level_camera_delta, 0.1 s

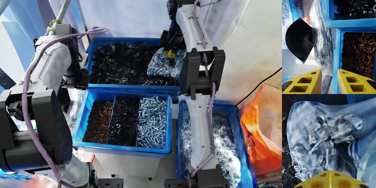R 120 595 592, -7 99 12, 94 10 -33, 0. L -224 565 407, -15 96 22, 99 16 -5, 19. Camera 710, 0 83 55, 100 0 0

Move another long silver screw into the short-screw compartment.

R500505500499500500501 L500500500500500500499
